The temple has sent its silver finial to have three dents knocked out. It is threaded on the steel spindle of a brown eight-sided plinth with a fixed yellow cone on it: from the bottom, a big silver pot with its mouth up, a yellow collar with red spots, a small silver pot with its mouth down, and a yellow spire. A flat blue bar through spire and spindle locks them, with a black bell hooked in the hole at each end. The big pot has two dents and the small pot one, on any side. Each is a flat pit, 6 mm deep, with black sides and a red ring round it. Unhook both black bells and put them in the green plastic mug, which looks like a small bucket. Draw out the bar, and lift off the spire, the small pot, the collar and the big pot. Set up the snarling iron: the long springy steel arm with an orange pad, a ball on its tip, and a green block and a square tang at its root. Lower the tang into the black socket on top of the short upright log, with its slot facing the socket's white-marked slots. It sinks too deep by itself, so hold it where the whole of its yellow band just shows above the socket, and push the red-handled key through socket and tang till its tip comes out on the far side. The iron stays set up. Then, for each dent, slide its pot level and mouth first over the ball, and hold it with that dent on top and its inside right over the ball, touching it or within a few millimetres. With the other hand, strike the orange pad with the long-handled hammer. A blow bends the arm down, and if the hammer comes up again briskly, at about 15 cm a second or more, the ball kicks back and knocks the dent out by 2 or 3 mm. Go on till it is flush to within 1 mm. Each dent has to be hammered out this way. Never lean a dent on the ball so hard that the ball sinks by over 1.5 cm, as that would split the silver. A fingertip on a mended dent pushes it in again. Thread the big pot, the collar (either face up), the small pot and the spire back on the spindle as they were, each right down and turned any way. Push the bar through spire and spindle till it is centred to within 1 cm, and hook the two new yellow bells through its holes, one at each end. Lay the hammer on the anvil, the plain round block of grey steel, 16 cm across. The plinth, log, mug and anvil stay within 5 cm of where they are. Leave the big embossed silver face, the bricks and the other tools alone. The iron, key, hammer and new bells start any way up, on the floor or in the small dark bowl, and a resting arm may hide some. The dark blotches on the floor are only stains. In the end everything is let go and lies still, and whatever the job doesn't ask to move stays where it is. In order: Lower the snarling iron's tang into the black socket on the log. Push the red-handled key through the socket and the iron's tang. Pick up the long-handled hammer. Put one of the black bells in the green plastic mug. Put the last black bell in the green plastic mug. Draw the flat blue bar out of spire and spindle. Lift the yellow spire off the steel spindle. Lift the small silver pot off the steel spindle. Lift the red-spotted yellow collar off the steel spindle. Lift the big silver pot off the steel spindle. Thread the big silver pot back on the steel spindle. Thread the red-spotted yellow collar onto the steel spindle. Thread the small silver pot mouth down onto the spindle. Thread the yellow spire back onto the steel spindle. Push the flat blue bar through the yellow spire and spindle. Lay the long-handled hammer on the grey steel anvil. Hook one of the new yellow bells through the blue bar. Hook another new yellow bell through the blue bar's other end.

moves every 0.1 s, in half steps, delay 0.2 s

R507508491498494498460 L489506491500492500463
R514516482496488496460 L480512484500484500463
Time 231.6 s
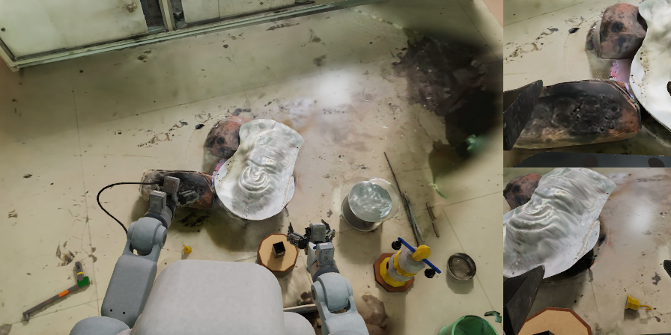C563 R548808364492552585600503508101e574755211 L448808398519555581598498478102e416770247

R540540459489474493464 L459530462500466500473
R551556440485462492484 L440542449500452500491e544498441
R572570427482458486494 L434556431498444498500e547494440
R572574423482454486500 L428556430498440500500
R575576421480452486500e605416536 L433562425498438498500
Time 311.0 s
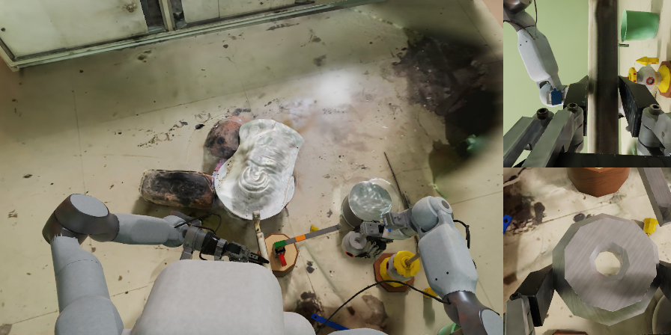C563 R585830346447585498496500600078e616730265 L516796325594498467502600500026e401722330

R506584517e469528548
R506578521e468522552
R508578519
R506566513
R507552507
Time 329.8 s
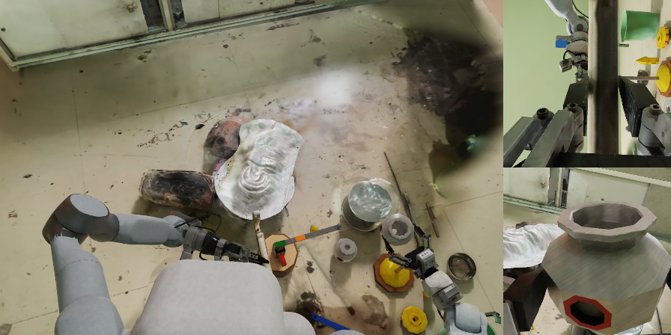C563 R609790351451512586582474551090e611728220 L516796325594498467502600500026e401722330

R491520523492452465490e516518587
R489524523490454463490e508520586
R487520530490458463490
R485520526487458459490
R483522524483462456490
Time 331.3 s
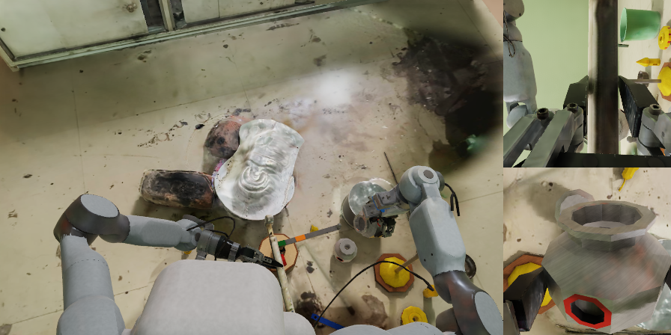C563 R598819361490599493476504597090e613727278 L531797321594499467501600500026e408726331

R493528513476486450490 L591498469
R501520510482490464490 L568498480
R505512506489494475490 L545500485
R510502501494498487490 L520502496
Re495488513 L510498499
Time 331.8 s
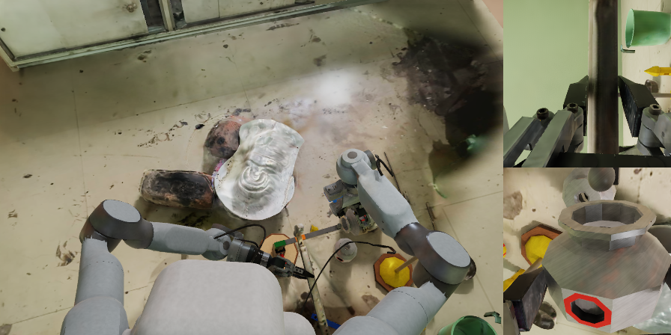C563 R594826364525594477473529592090e604721302 L549797314594498467502600500026e417732330

L504498500
hold
hold
hold
hold
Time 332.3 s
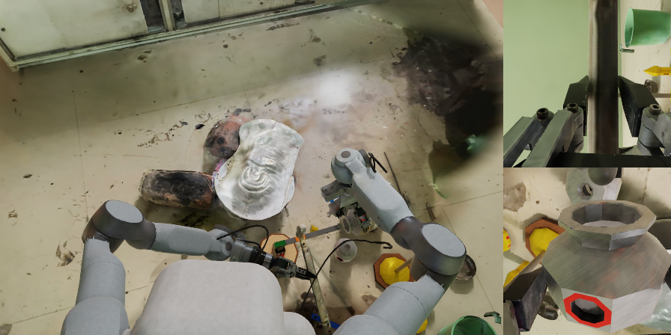C563 R594826364527593476473531591090e603719305 L550797314594498467502600500026e418733330

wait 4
R490498499502498498490 L500502502
R482496498 L499502506
R465496492500496498490 L499502506
R456496489e498474518 L498502504
R448498486e496472521
R459498491 Le491508493
R469500491 Le489508491
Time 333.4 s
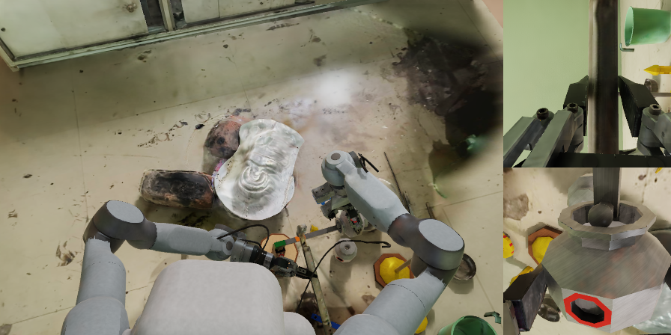C563 R586825362529593477473531591090e602717307 L550798315594498467502600500026e419733330

R473506491 L496502504
R479510490e494476517 L496502502
R481512490e492470521
R492504497
R494502499
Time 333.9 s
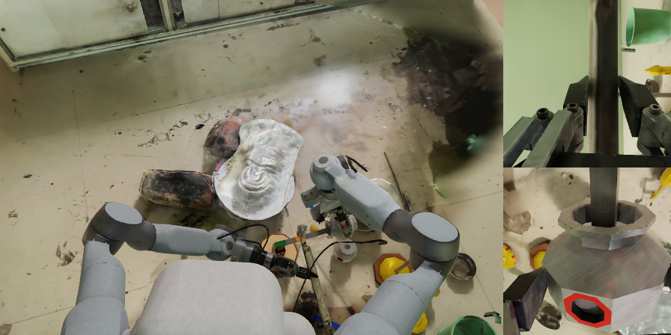C563 R579827360529593477473531591090e600714311 L550797315594498467502600499026e418734329

R492508497
R492512497e492478517
R491516495e490474519 Le491510491
R504508500 Le491510491
R502504500
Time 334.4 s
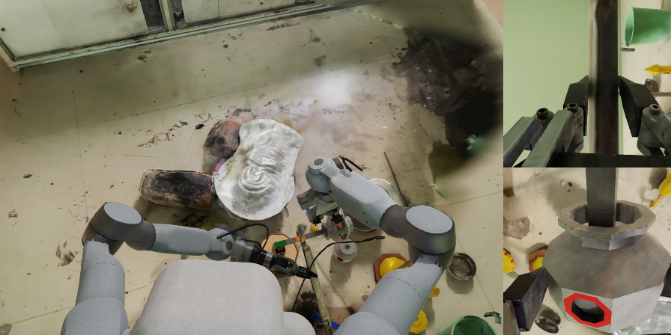C563 R577829359529593477472531591090e599711314 L550797315594499466502600500026e417735329

hold
hold
hold
hold
hold
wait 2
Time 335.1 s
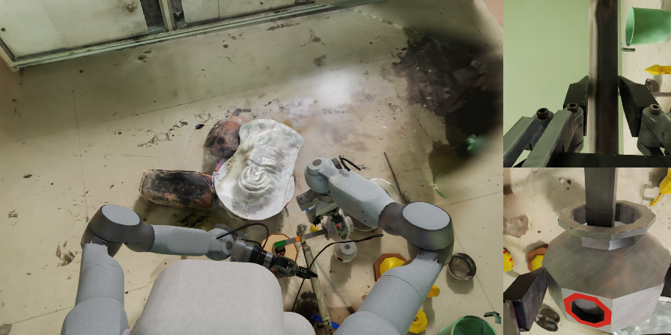C563 R577830360529593477472531591090e598710315 L550797315594498467502600500026e419737327

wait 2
L511556505
L521610508
L515590504
Re500488504 L499540506e510520485
Re499482508 L472410503e414450520
R504496504 L451308492
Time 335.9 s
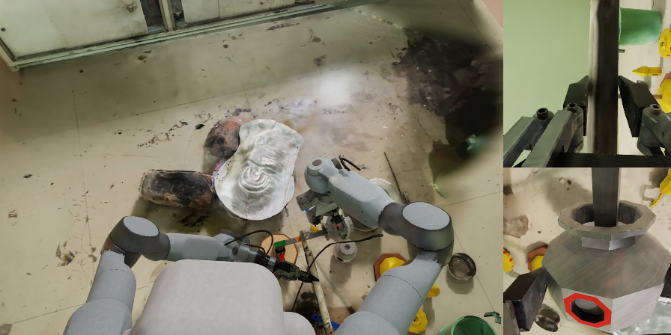C563 R577830359529593477472531591090e598709315 L553810315594497466503600500026e424742324

R502498504 L481376496
L531502488501504490490
R500502500e493476513 L531624488
R500504500e492472515 L519650510
R504500504 L512596515e552554466
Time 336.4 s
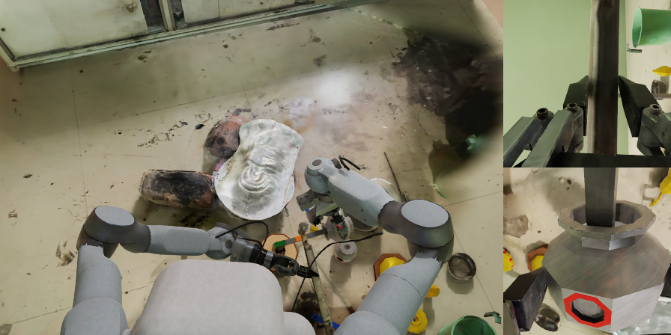C563 R576830359528593477472531591090e597708316 L551800314594496466504600499026e415737326

L501538510e512522483
L476404505
L451304494
L481372496e419446517
Re495480509 L529500487499504492490e529526491
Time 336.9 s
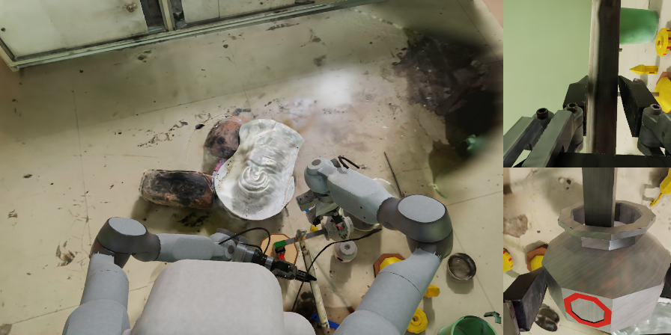C563 R577830359529593477472531591090e596705318 L547798316595502469498600500026e420744322

R500502500e493480511 L531624486
R504502502 L519652510
R502504498 L512598515
R500504496 L501540510
L474404501
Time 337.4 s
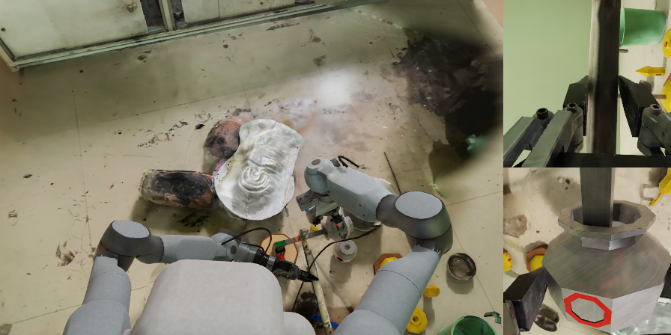C563 R577830360530593477472531591090e595703319 L553811315594498467502600499026e419743322

L453300491
L481368496501502494490e417452512
Re493480511 L527496487501504490490e527528487
Re493482509 L520562486
R504498504 L500536504
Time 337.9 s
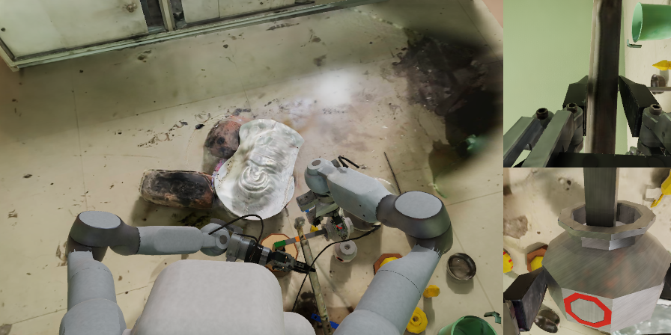C563 R577831359529593477472531591090e595703320 L550793314594497467503600500026e408737324

L499500510
L500496504
L500496504
L500498504
hold
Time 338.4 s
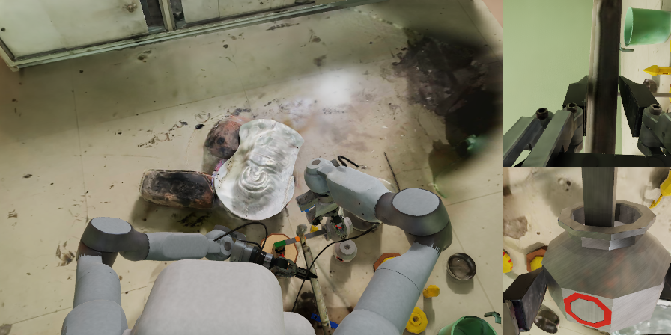C563 R577831359529593477472531591090e594702320 L550798314594499467501600499026e412741322

hold
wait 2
R502488502
R506476501502498500490
R517470504
R527472503
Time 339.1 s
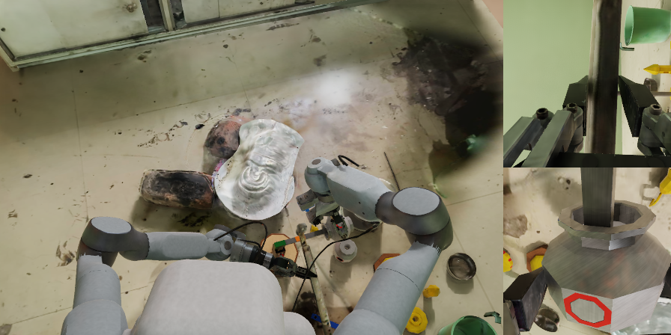C563 R577829360529593478472530591090e595700320 L550797315595498467501600499026e412741322

R546484511
R562496515e508482497
R572500516e508484497
R576496515
R555484472500490500490
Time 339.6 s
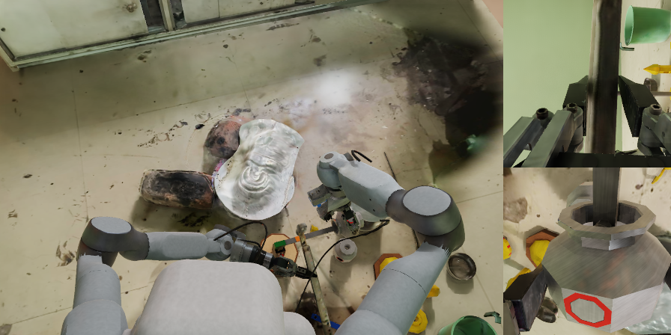C563 R589825363529593478470530591090e599695317 L550797315595498467501600499026e412741322

R536472429500480500490
R516480390498474500490
R506490377498468502490
R505514369496468502490
R505532371496470502490
